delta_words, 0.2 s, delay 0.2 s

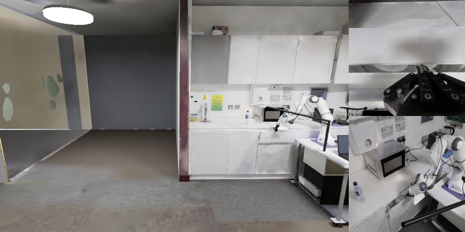R 1517 846 2801, 0 83 55, -100 1 -1, 0. Camera 789, 0 21 98, 100 0 0

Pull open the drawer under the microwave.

R right 9 down 13 near 46 tipnear 9
